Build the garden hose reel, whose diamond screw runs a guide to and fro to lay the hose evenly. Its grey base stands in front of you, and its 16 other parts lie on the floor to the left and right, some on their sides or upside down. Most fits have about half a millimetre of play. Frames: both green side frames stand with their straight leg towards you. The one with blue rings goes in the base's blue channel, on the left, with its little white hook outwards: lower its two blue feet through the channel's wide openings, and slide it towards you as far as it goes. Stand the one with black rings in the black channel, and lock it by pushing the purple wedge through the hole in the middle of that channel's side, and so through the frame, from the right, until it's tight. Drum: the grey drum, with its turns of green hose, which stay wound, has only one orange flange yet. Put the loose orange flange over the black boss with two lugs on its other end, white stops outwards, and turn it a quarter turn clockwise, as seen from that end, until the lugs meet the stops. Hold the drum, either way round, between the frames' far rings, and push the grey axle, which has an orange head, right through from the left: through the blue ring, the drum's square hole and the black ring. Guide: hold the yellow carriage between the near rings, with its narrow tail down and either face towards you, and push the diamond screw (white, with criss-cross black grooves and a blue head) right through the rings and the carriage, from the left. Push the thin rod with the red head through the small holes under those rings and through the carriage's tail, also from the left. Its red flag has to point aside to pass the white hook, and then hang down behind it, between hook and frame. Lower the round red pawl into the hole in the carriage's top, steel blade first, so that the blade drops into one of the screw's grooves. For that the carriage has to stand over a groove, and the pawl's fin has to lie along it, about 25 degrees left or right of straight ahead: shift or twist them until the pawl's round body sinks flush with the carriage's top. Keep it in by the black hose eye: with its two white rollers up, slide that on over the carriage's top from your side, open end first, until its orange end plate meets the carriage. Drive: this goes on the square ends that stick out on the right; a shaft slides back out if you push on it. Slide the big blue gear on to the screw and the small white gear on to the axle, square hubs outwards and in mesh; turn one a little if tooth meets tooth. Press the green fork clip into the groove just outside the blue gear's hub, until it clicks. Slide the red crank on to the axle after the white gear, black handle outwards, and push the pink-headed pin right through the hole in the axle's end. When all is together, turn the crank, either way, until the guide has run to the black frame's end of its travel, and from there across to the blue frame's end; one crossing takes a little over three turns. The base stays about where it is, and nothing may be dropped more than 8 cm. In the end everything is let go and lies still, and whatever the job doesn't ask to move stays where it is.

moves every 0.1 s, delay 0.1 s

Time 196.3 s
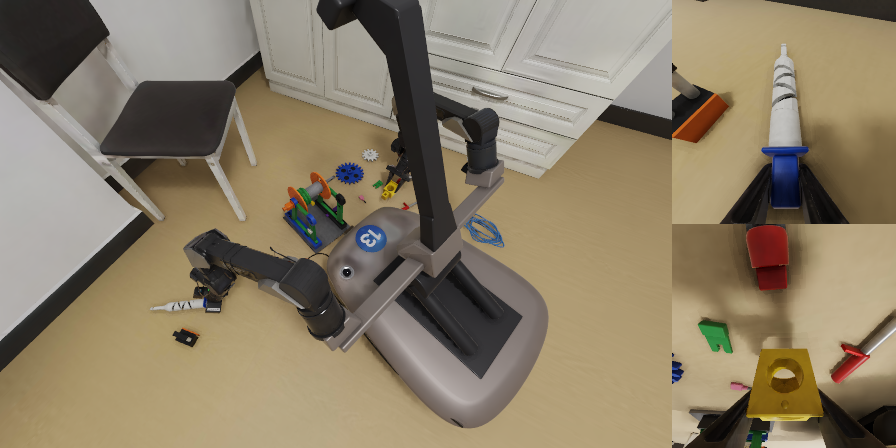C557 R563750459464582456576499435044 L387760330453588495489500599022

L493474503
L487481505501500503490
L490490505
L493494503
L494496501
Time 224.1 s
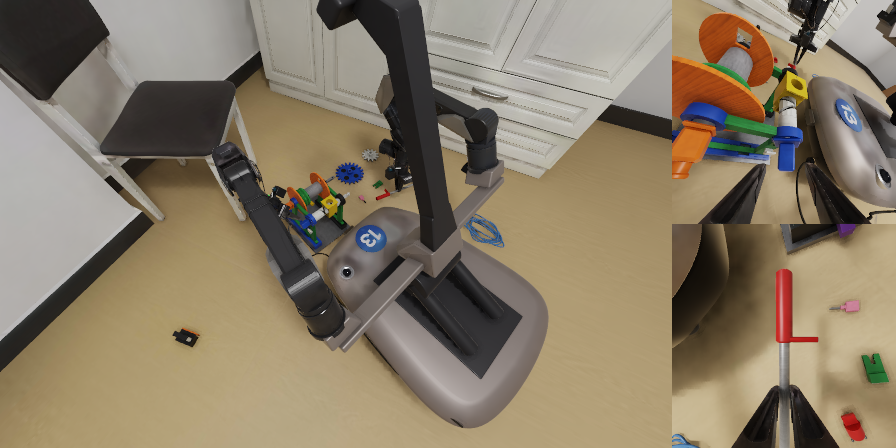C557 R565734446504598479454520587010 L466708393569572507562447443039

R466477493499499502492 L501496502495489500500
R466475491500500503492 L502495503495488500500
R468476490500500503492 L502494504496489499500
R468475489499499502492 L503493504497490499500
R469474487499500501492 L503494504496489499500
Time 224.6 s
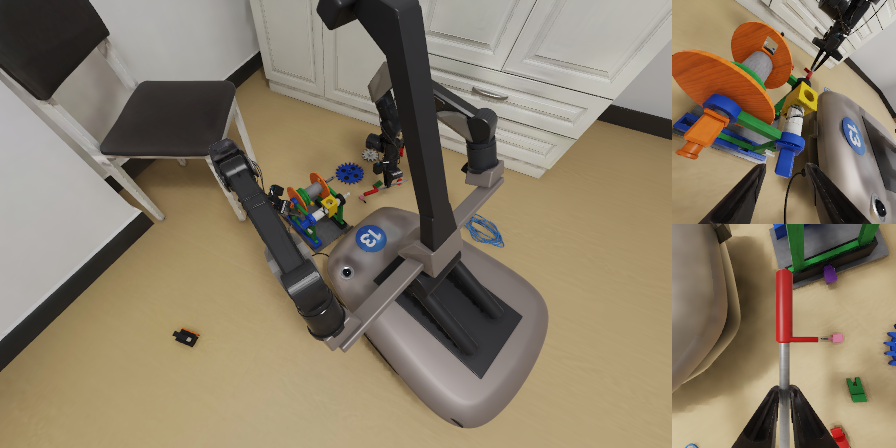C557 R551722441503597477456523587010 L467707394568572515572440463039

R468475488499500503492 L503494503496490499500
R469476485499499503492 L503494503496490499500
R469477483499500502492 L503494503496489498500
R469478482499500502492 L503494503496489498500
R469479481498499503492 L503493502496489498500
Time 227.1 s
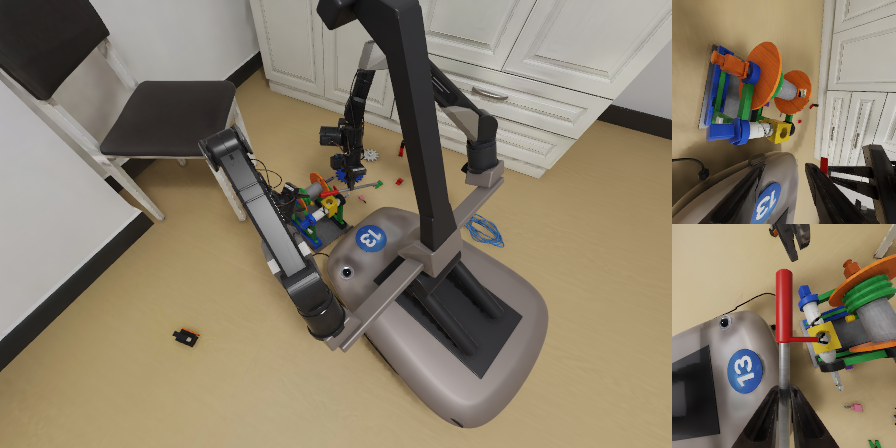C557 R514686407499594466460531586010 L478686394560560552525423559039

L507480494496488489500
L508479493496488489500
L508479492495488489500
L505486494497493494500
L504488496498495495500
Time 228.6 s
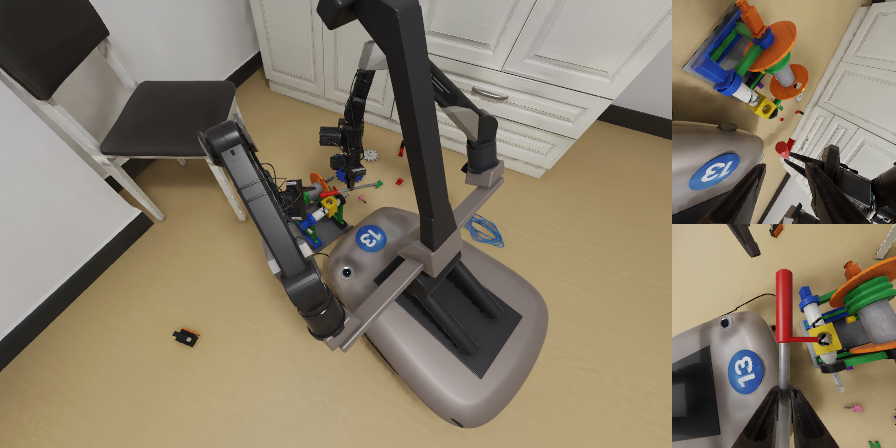C557 R513686407498594466460531586010 L485676392560551562488430570039

L500501501
hold
hold
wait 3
L504505505502499499500
L508510509503499498500
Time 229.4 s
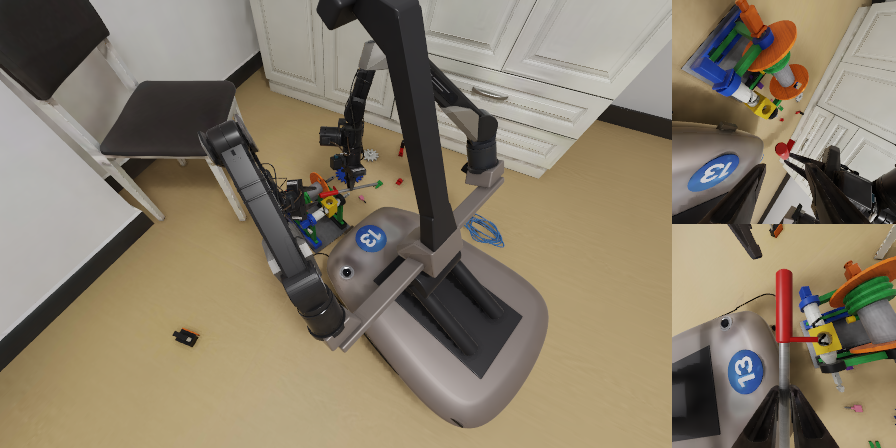C557 R513686407498594466460531586009 L485676394559550564487429569039

L509511504
L508511502500500498500
L507510505
L507509506501500499500
L506508504501500499500
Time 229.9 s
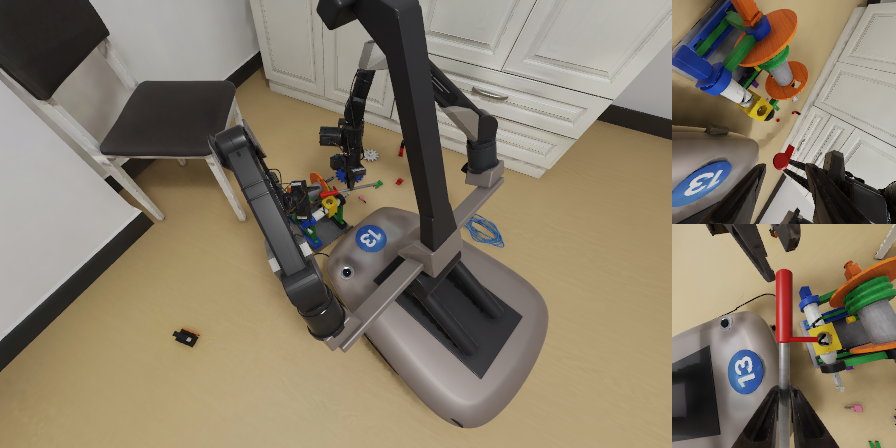C557 R513686407498594466460531586009 L489680396559548565485427567039

L505506504
L505505504
L505504504
L504503504
L503503504
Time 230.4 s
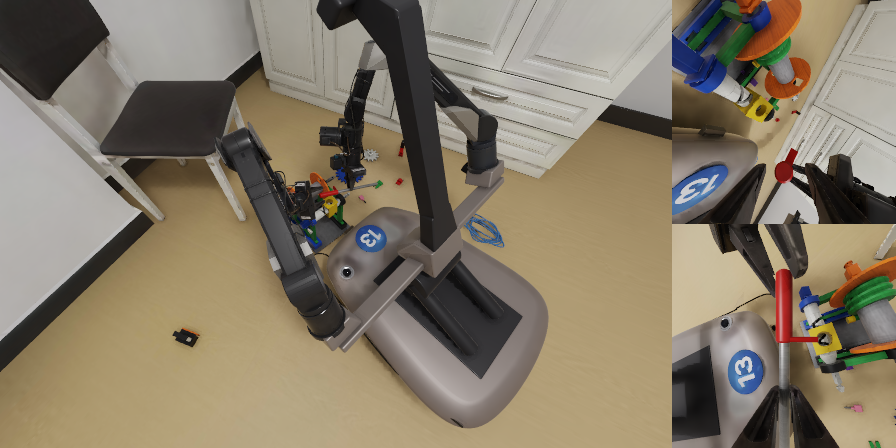C557 R513686407498594466460531586009 L491682398559547565484427567039

L502502502500500500461
L501501501500500500461
L500500500500500500475
L500500500500500499486
L500500500500500500486
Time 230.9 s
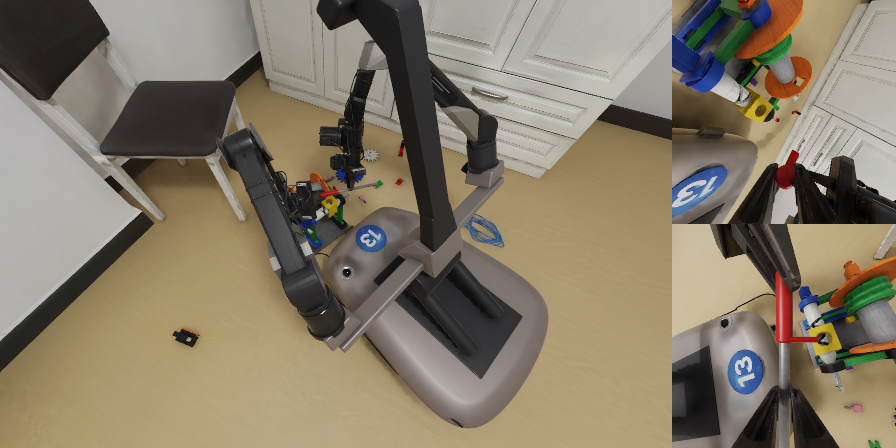C557 R513686407498594466460531586010 L491683399559547565484427567016

L500500500500500500486
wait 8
R500500500500501500514
R500500500500501500512
R500500500500500500509
hold
hold
hold
R501490504
R501481507
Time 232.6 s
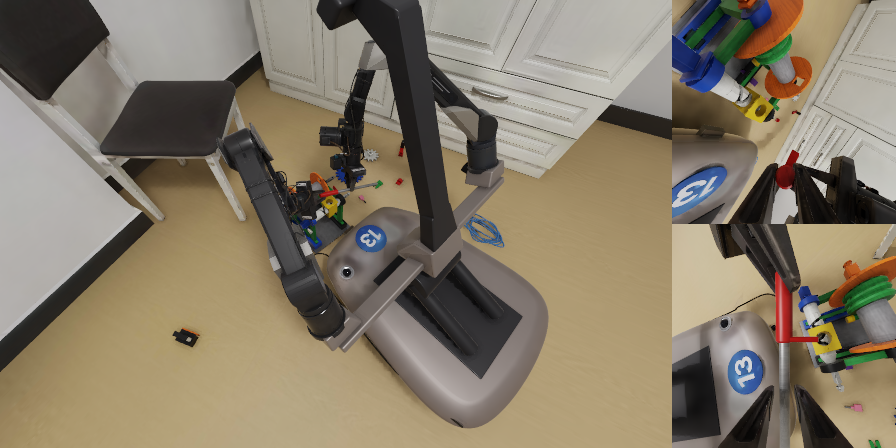C557 R514685407499594466461531587020 L491683399559547565484427567016

R499475512
R497474515500502501500
R497484511
R497493506
R499499502
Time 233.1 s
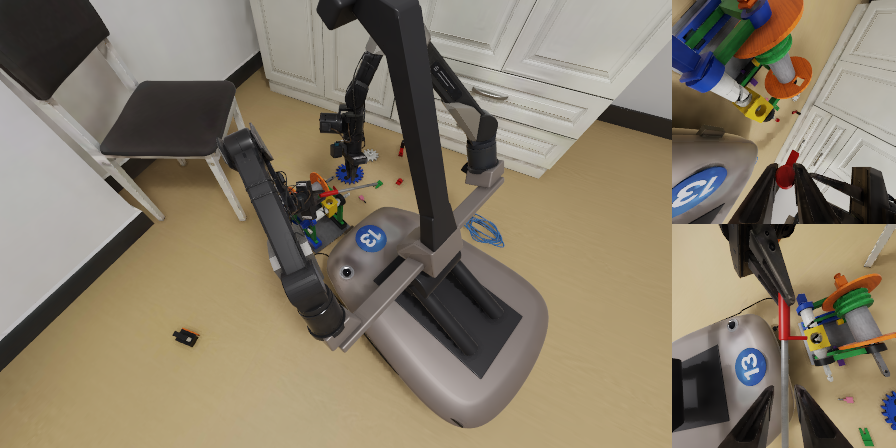C557 R513676411498594466461531587020 L491683399559547565484427567016

hold
hold
R501493504 L491504496499500502490
R501485508501499499500 L483509492498499505490
R494487507499499504500 L473513487496499508490
R486492504496500509500 L468514483495499509490
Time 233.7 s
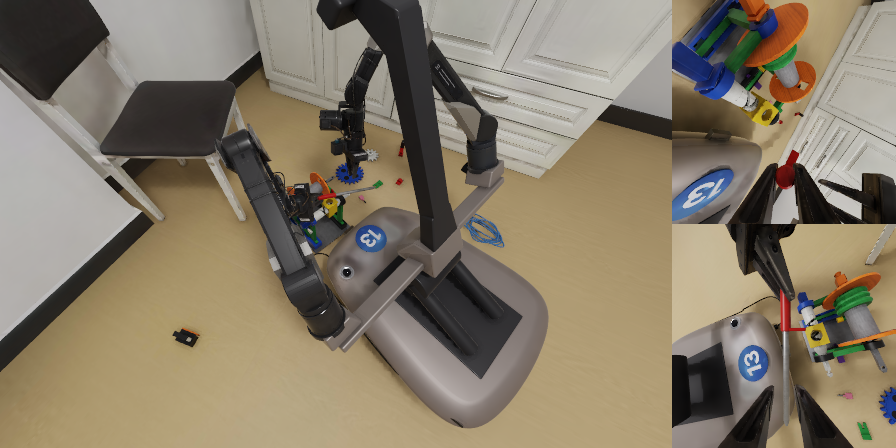C557 R513673412498594465459531586020 L487686395557552563489429569016

R488498502496500508500 L471511486495498507490
R491503502497500508540 L471510484495498507490
R490506502496500510540 L471510481495500508490
R491508502496500510533 L469510478494499508490
R492507504497499510514 L469509478494499507490
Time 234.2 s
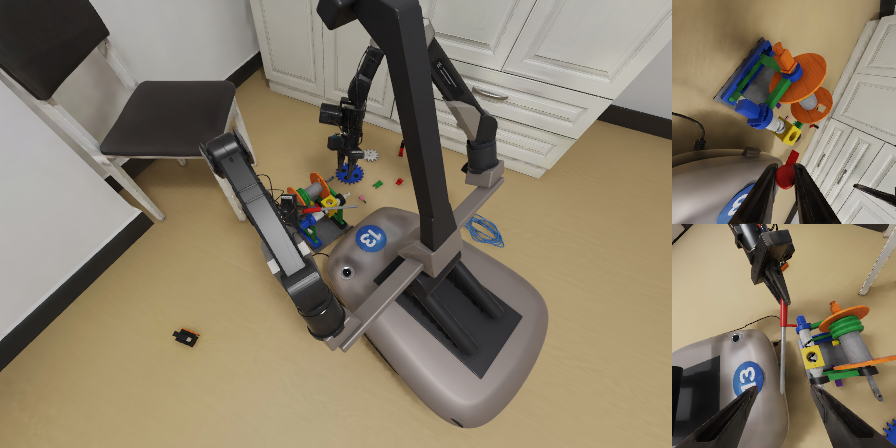C557 R506674412481588457452530583062 L473693385549566557498435576016

R493506504498499511505 L470508475494500507490
R494506504498499510500 L471507475494500507490
R496505504498499510500 L471507475494501505490
R495505505499499511500 L470508475494501504490
R497506505499499511500 L469508476495501504490
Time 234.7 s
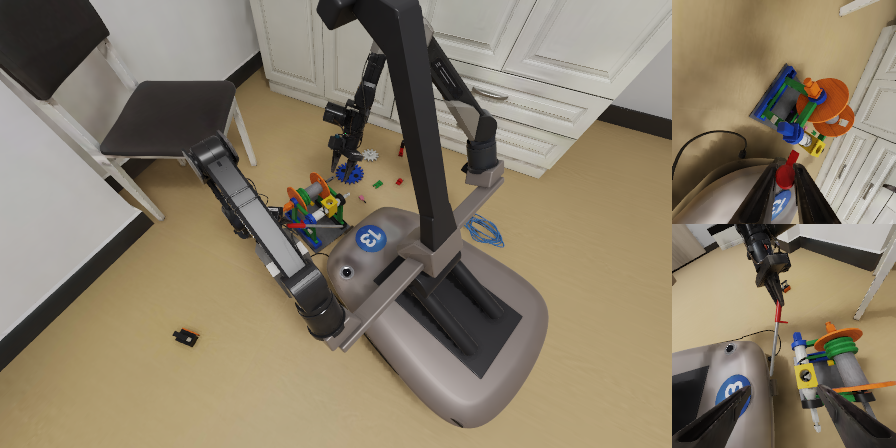C557 R503675413467582453445524580065 L462697374545575549506443582016

R497509505499499511500 L468512482497501502490
R497513506500499511500 L466516487499502500490
R498515506500499510500 L467518489500502499490
R500525505500499508500 L469521491502501498490
R501534505501499507500 L469523495504501497490
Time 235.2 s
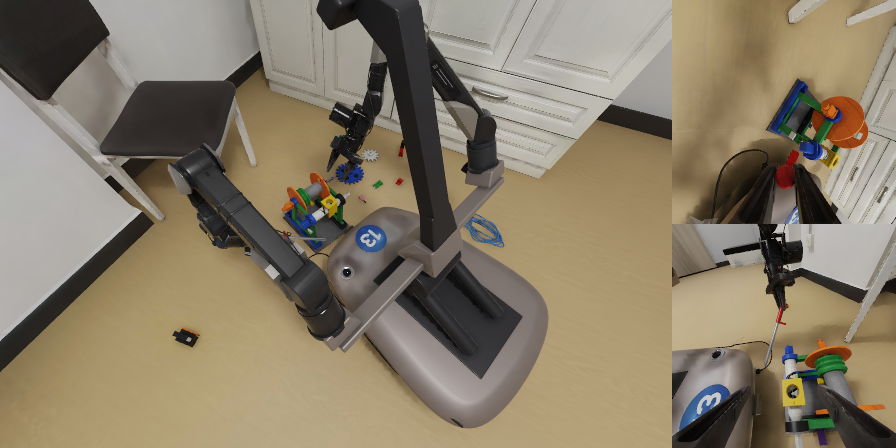C557 R499679415451572451439511579065 L447702368546575548512442580016

R503539505501499505500 L470523496504500497490
R507543503500499504500 L470523495504500497490
R508545503500499504500 L471523494505500496490
R510544502500499502500 L473522494505499497490
R512543501501499501500 L472522490506498497490
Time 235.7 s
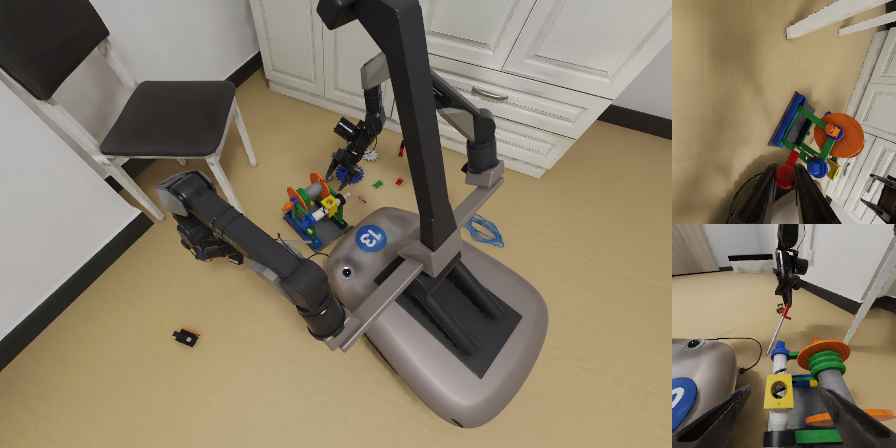C557 R499695417444567451437503577065 L432711368550568554511433574016

R512542502501500503500 L471521488508498497490
R511534501 L475519487506497498490
R507528495500500499500 L477519483506496498490
R499521489 L475517482508496498490
R496514490 L478515484506497499490
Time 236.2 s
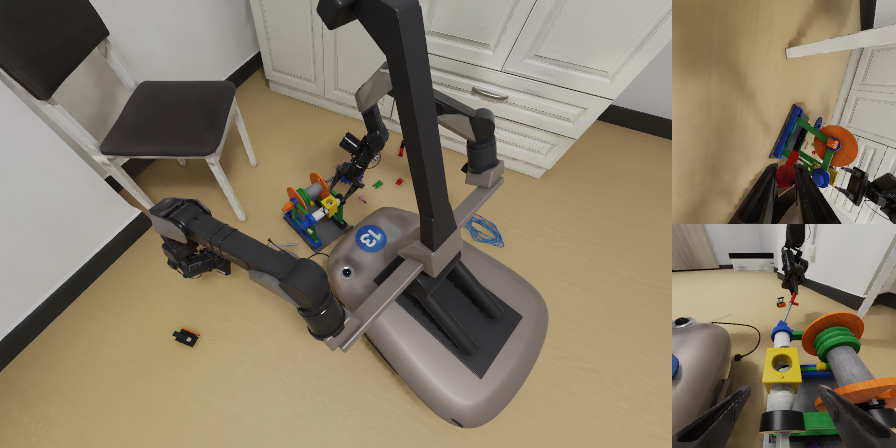C557 R501709417441565452437500577065 L419718364549557565508422562016

R499508494 L481516478506493497490
R501503496 L481516475508490496490
R500501498 L486514479505493497490
R500501498 L500515482499492491490
L511514489496490486490
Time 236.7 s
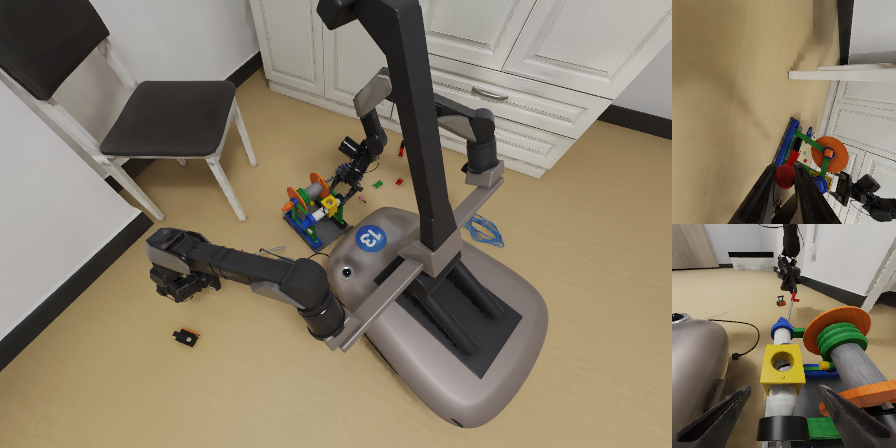C557 R501710416442565452437500577065 L411723355544549575497417556016

L518512495495490484490
L521509498494491484490
L523506501494493484490
L523504502494493484490
L522502502493493485490
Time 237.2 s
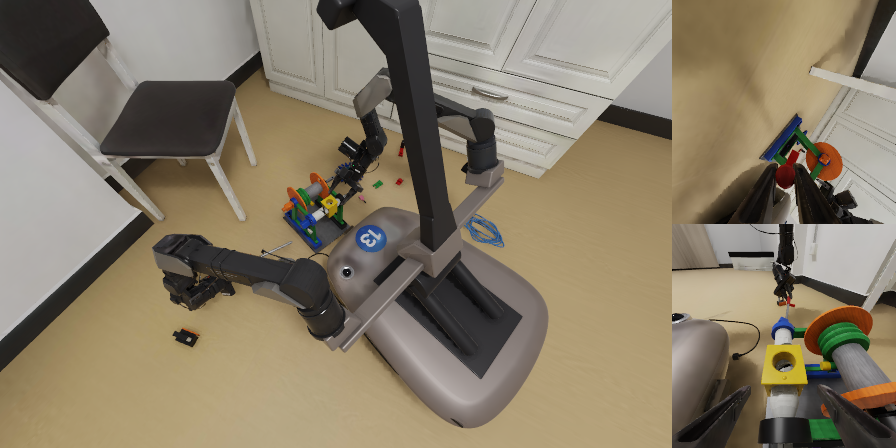C557 R501711416442565452436500577065 L422728354545545577462431562016

L523501501493493485490
L524499502493494485490
L525498502494494486490
L516498502497496492490
L513497506499498496490
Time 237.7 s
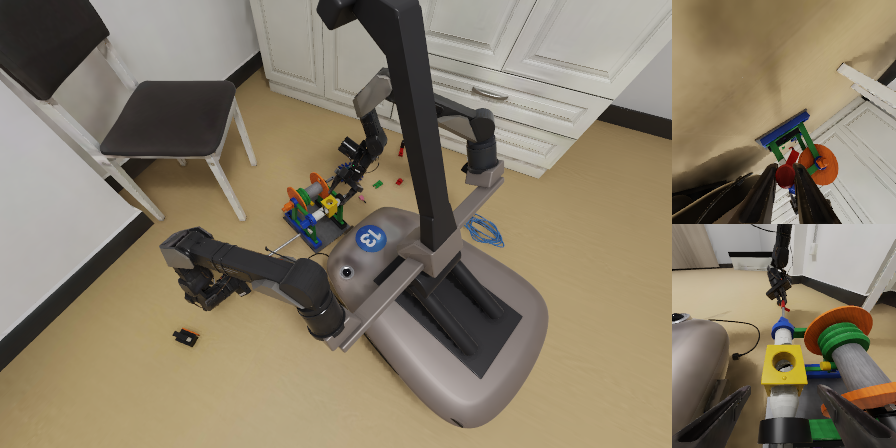C557 R501711416442565452436500577065 L432729354547543577443448563016

L511498508499499498490
L513497509500500498490
L511497508
L508498507
L505498505
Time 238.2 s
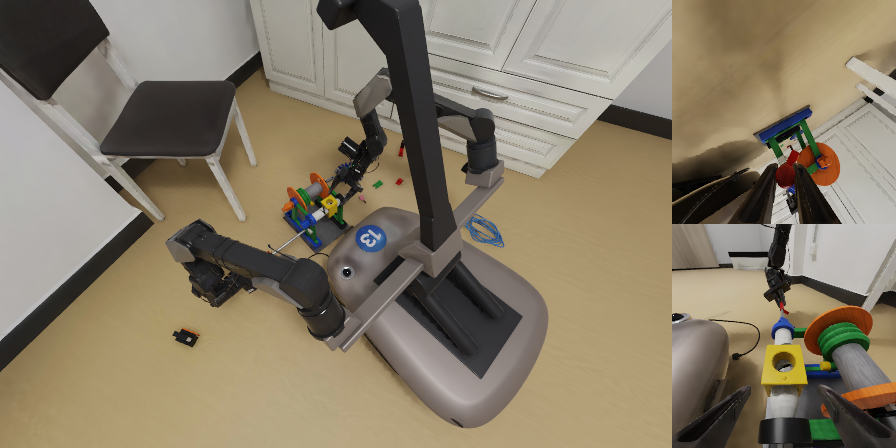C557 R501711416442565452436500577065 L436728358547542578441450563016

L504499505
L504499506
L506499507
L506499506
L504499504
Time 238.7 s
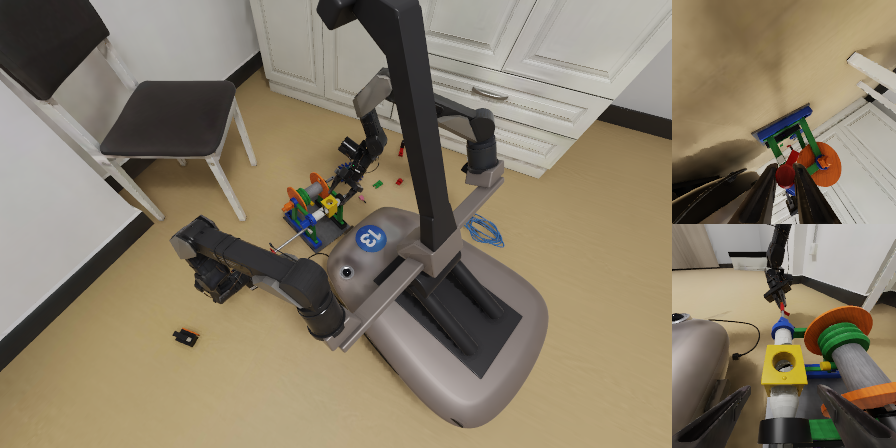C557 R501711416442565452436500577065 L438728360547542578441450563016

L502499502
hold
hold
hold
R497504497500499501492
R494508494500499501492
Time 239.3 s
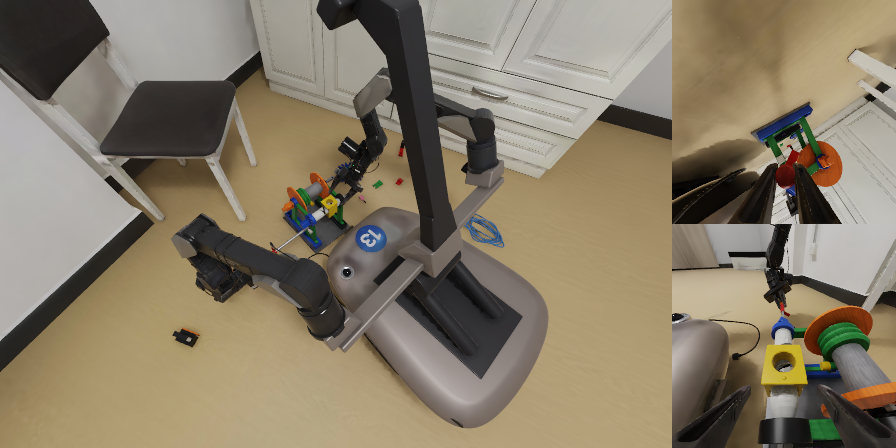C557 R500711415441565452436500577063 L438728361547542578441450563016

R496507494499499500495
R497507494
R496507495
R496507495
R498506495
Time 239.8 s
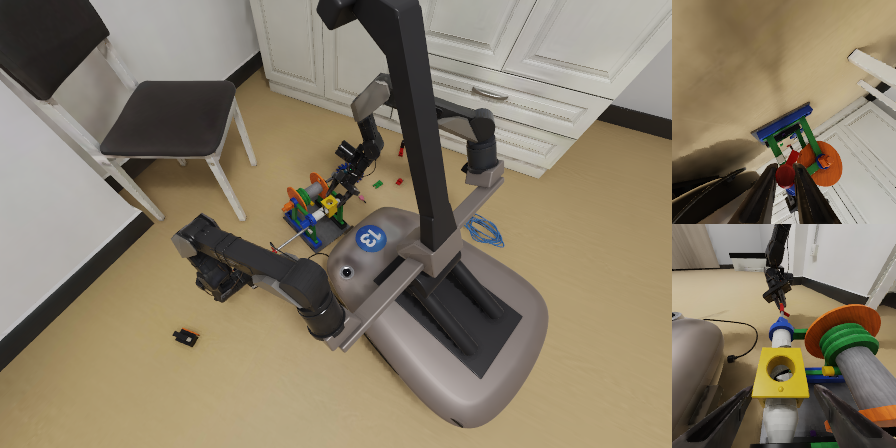C557 R497714413441564451436499577058 L438728361547542578441450563016

R498505496
R497505496
R498505496
R499504497
R500504497
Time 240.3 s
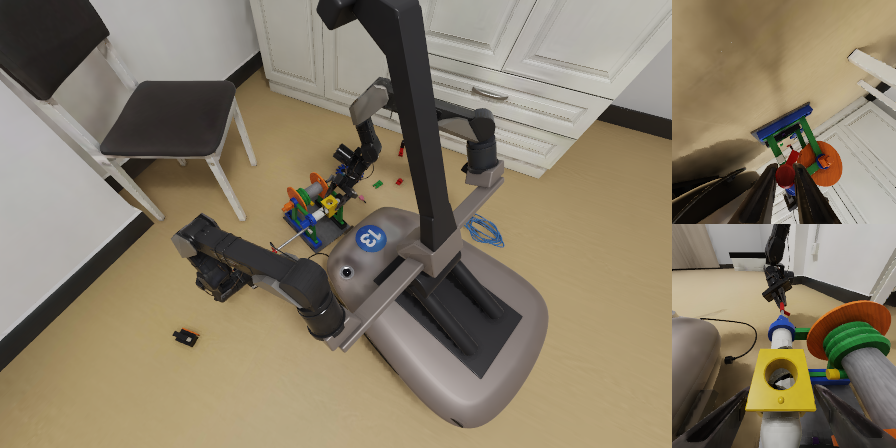C557 R496716412441564451436500577058 L438728361547542578441450563016

R500502498500500500460
R500501499500500500460
R501501499500500499460
R500500500500500500460
R500500501500500500460
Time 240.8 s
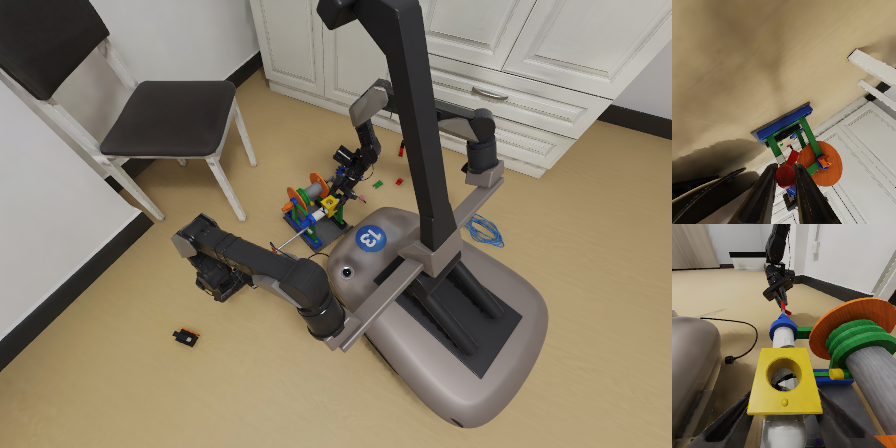C557 R496716411441565451436500577044 L438728361547542578441450563016

R500500500500500500460
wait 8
L502500501499501502490
L504499503
L506498505
L506499506
L506500506
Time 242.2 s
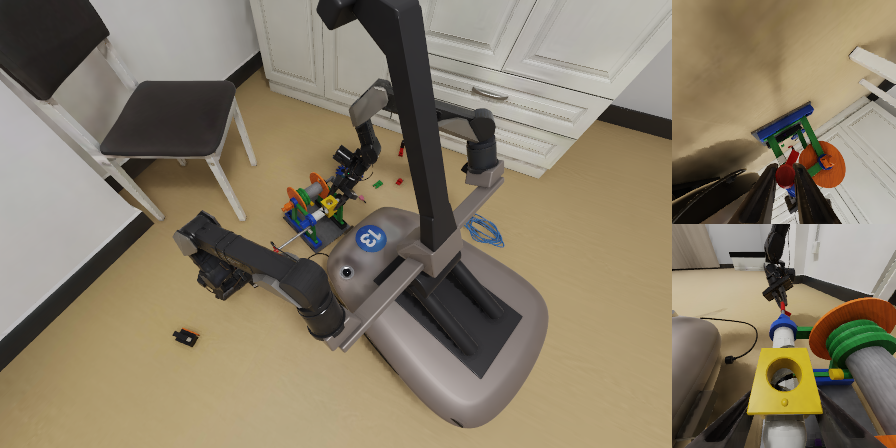C557 R496716411441565451436500577044 L440728362547543577442449564016

L506499505
L506499505
L506500505
L507500505
L507500505
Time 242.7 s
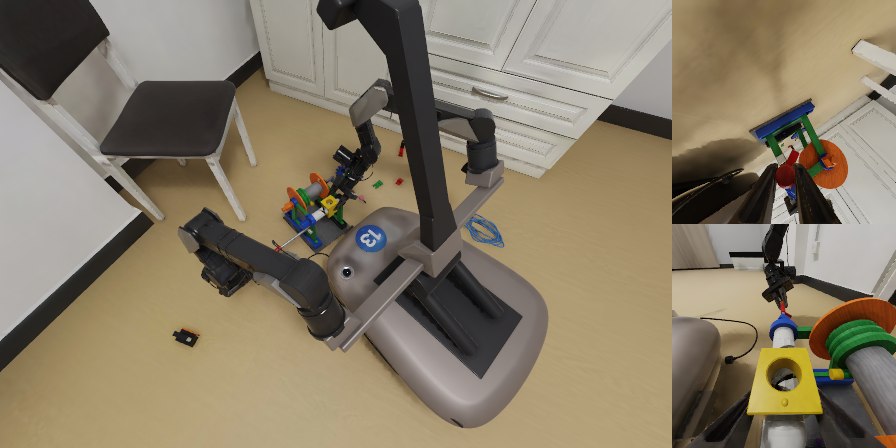C557 R496716411441565451436500577044 L443728365547543577442449564016

L506500505
L506500505
L506500505
L506500505
L507500505
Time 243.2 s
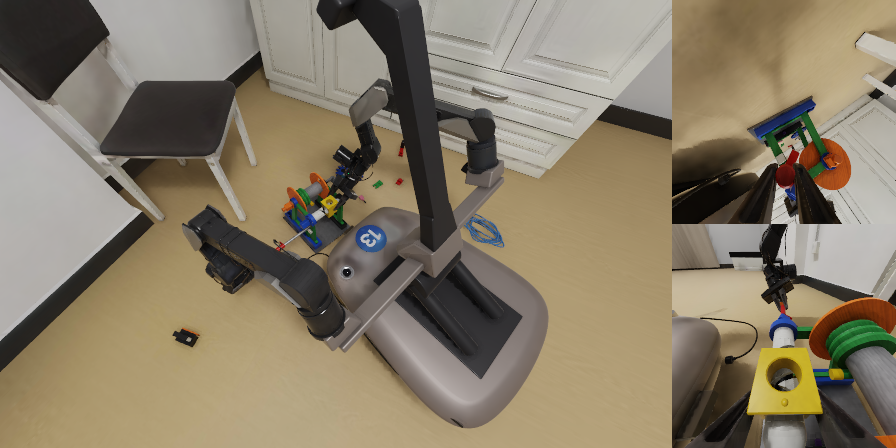C557 R496716411441565451436500577044 L446728367547543577442449564016

L507500505
L507501505
L507501505
L504501503
L505501502
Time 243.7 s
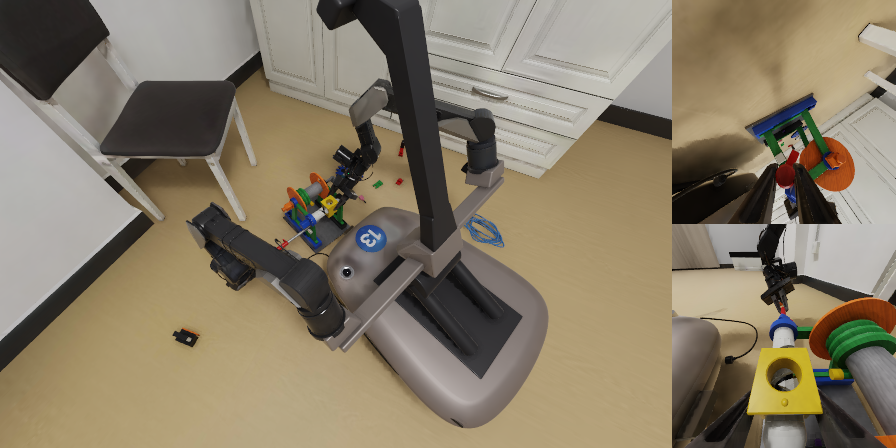C557 R496716411441565451436500577044 L448728370547543577443449564016

L505501503
L507500505
L507500505
L507500504
L506501504
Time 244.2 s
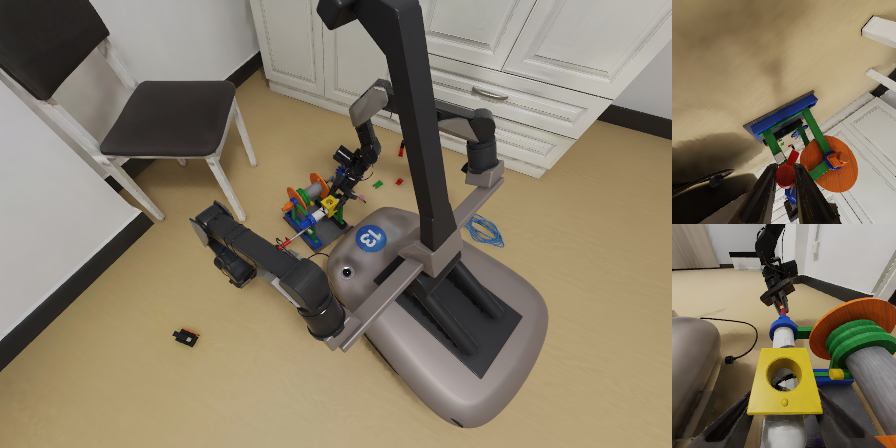C557 R496716411441565451436500577044 L451728372547544577443449564016

L507501505
L507500505
L507500505
L507501505
L507501505
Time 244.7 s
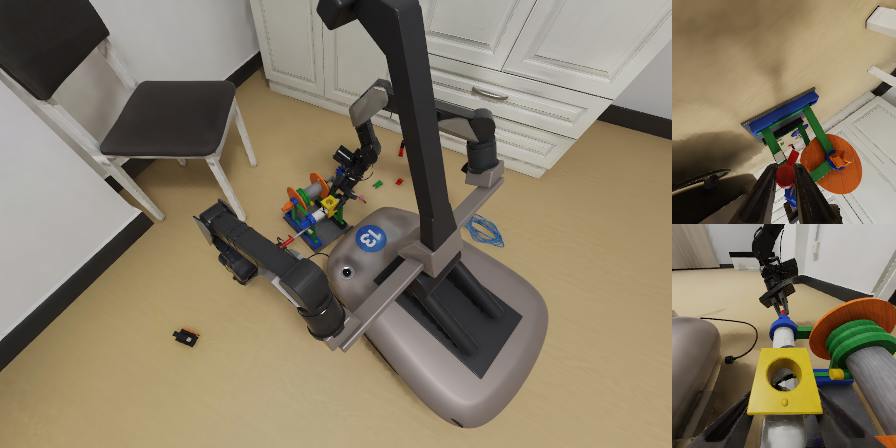C557 R496716411441565451436500577044 L453728374547544577442449564016

L507501504
L507500504
L507500505
L507500505
L507501505
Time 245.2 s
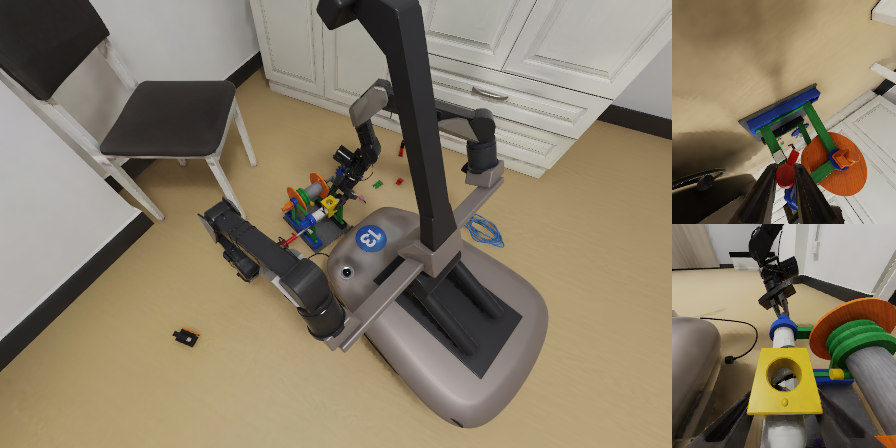C557 R496716411441565451436500577044 L456728377547544577443449564016

L507501504
L507500505
L507500504
L507500505
L507501505
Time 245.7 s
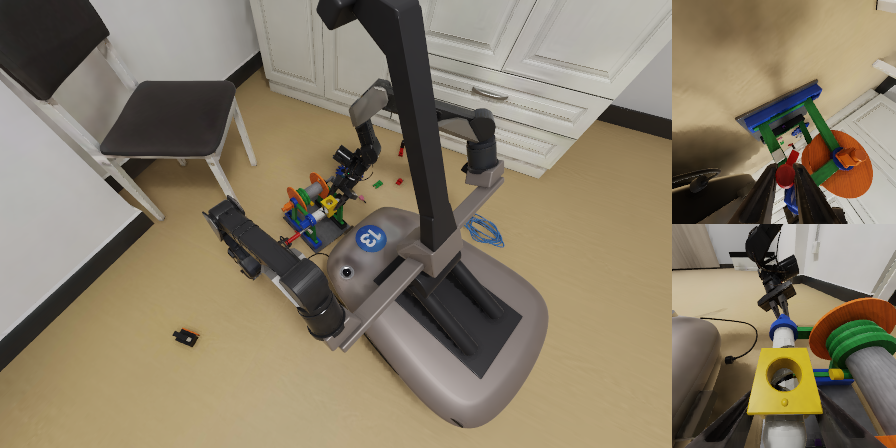C557 R496716411441565451436500577044 L459728379547544577443449564016

L507501505500501500490
L507500504
L507500505
L507501505
L508501505
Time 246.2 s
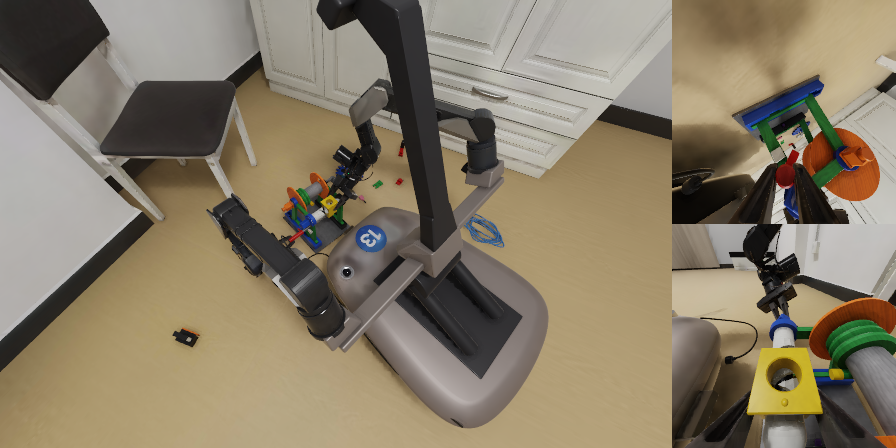C557 R496716411441565451436500577044 L462728382547544576443449564016

L507501504
L507500504
L507500504
L507501504
L508501505
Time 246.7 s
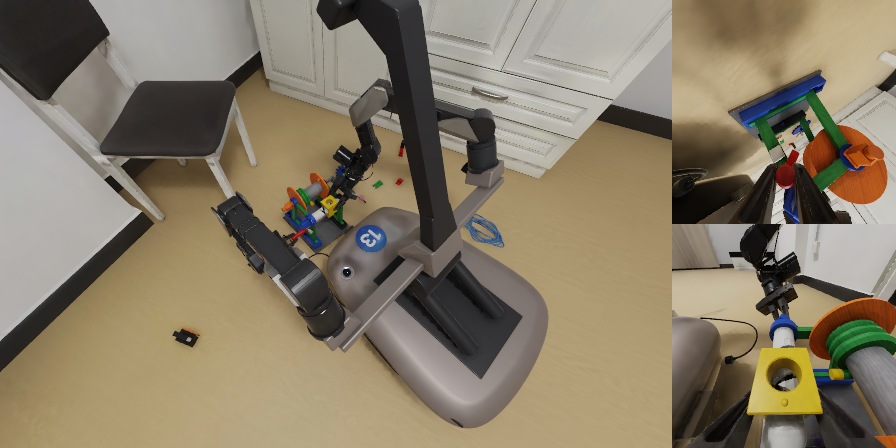C557 R496716411441565451436500577044 L464728384547544576443449564016

L507501505
L507500504
L507500504
L507501505
L508501505
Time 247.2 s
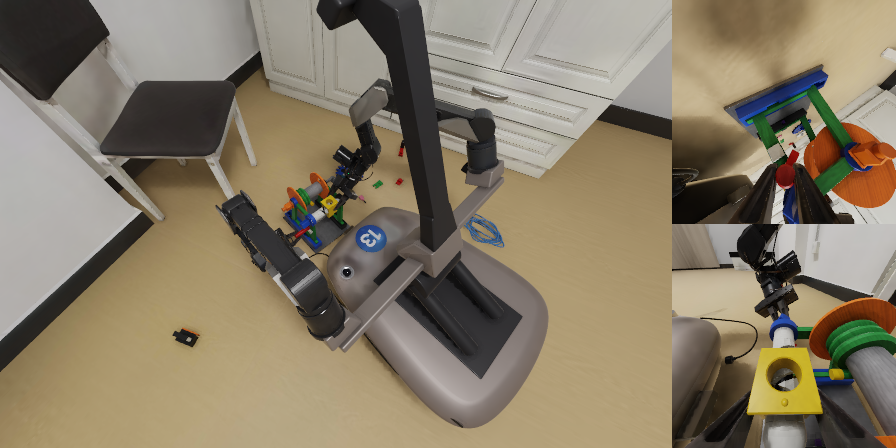C557 R496716411441565451436500577044 L467728387547544576443449564016

L506500504
L505500503
L504500502
L505501502
L504501502
